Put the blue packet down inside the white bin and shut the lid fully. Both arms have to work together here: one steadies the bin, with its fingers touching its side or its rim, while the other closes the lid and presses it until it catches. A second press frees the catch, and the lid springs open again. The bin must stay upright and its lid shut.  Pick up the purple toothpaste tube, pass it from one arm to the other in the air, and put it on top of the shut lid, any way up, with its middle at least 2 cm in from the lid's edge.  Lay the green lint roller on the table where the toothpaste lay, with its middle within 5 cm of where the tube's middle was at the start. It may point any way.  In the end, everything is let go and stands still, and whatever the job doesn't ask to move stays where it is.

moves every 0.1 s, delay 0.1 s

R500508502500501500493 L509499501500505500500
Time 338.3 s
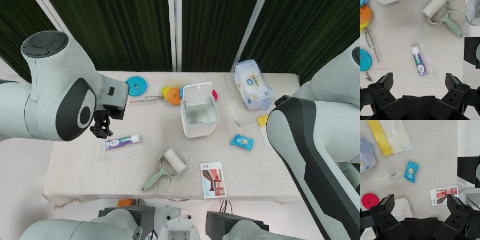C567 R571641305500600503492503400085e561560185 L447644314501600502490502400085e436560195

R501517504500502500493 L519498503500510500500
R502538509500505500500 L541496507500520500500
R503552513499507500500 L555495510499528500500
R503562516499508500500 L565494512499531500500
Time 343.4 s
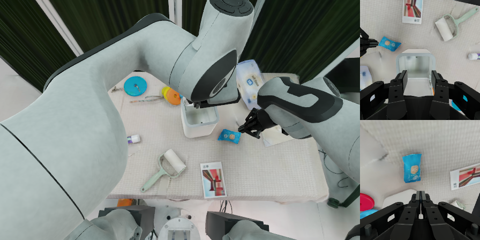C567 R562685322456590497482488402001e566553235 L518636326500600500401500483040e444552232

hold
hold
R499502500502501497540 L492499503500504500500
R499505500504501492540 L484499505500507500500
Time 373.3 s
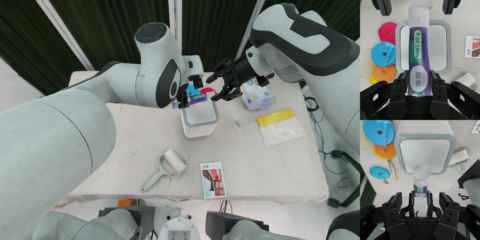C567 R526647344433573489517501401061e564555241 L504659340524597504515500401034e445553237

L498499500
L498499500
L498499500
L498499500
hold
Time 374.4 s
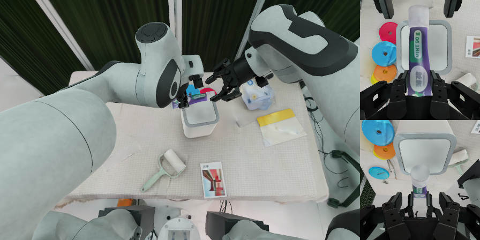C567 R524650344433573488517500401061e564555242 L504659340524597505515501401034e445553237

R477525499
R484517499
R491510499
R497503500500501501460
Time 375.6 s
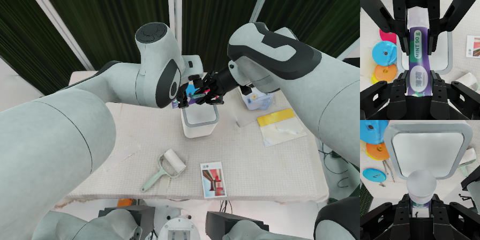C567 R516658343433573489516500401026e563556245 L504659341524597505515501401034e445553237

hold
hold
L501499500499501500526
L501499500499501500526
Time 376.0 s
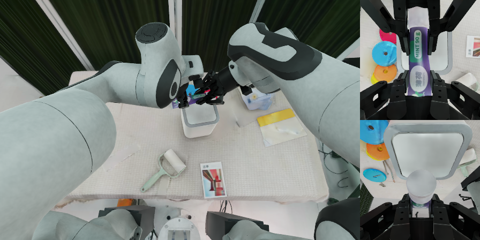C567 R516658343433573488517500401026e563556245 L504659340524597504515501401034e445553237

R499501502 L501499500500501500526
L499501501501500500519
R499498499 L492495500500500500510
R500498499 L487486500
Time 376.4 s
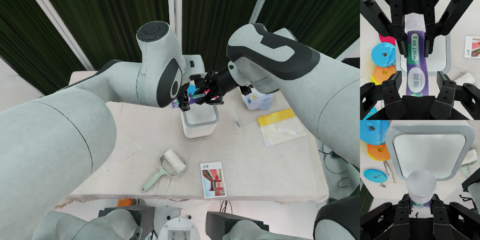C567 R516659343433573489517501401026e563556245 L504658340524597504515500401060e444552235

R504505500 L479480484498496505500
R507512502 L474482468496492509500
R511520504 L475496448495487515500
R512522505 L477506440493484518500
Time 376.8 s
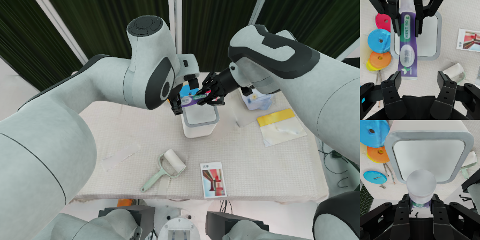C567 R519663344433573489517500401026e563557247 L495651328513599500527497404060e442553224

R509518504 L480520441493484518500
R505514503 L483524449495484514500
R501510502 L483535458496486511500
R500510501 L485542461497487509500
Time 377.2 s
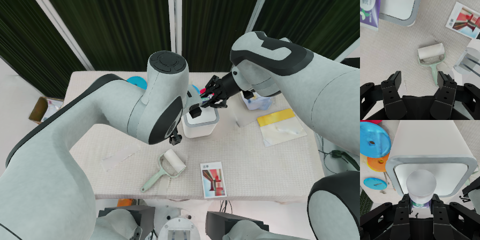C567 R522670345433573489517500401026e564558252 L487662304492599490549496413060e441554213

R500509501 L489551468499487506500
R500508500 L491557472500488504500
R499505500 L492561474500489504500
R499502500 L493561477500490503500
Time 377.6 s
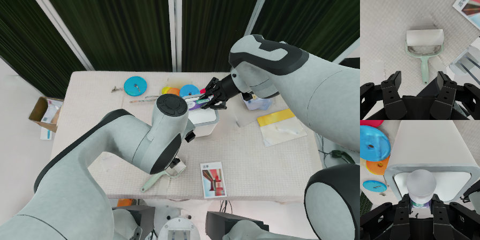C567 R522673345433573489517500401026e564559253 L482685290486598486565499424060e444554215

L494552484501494502500
L494546489501497501500
L496530497
L498519500
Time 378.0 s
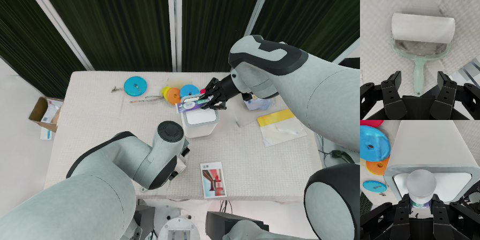C567 R522673345433573489517500401026e564559253 L480704284485598485570500429060e449553227

L500506502
hold
hold
hold
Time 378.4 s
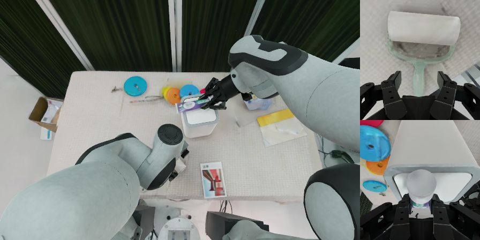C567 R522673345433573489517500401026e564559253 L480705284485598485570500429060e450553232

hold
hold
hold
R500499500500500500532 L499507499
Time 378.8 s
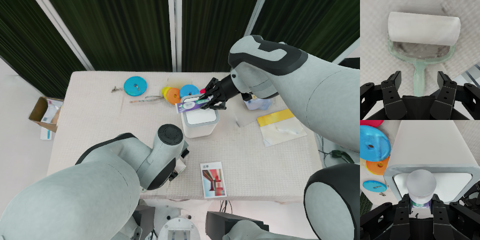C567 R522673345433573489517500401026e564559253 L480705284485598486570501429060e450553233

R500499500500500500532 L498513497500502500500
R500499500500500500532 L497519495
R500499500500500500523 L497520496
R504493500499500500515 L497515498
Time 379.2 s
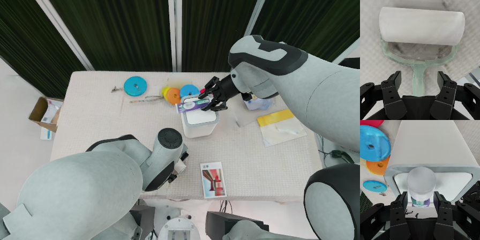C567 R522673345433573489517501401052e564559253 L479712282484598486569500427060e452554240

R508486501499500500506 L498510499
R517476502 L499503500500500500460
R523473501 L499502500500500500460
R533472500 L499501500500500500460
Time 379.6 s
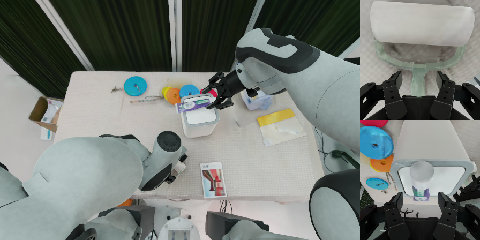C567 R527664346433573489516500401058e565558250 L479715282485598486569500427047e452554246

R540473499 L499501500500500500460
R540476499 L500500500500500500461
R534479499 L500500500500500500471
R521487499 L500500500500500500476
